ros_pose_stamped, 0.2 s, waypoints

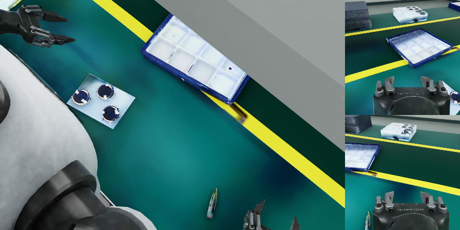R 296 -320 160, 77 23 -59, 29 -96 1, 63. L 278 316 158, 75 -30 -59, -36 -93 2, 63. Camera 15 -307 985, 31 31 -90, 71 -70 0
right_pose: {position: {x: 0.2960, y: -0.3201, z: 0.1601}, orientation: {x: -0.882, y: -0.132, z: -0.448, w: 0.064}}
right_gripper: {position: 0.0628}
left_pose: {position: {x: 0.2775, y: 0.3162, z: 0.1580}, orientation: {x: 0.879, y: -0.160, z: 0.441, w: 0.091}}
left_gripper: {position: 0.0634}

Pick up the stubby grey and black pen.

right_pose: {position: {x: 0.2713, y: -0.2739, z: 0.1184}, orientation: {x: -0.890, y: -0.169, z: -0.417, w: 0.076}}
right_gripper: {position: 0.0324}
left_pose: {position: {x: 0.2411, y: 0.2890, z: 0.1239}, orientation: {x: 0.872, y: -0.232, z: 0.415, w: 0.117}}
left_gripper: {position: 0.0607}
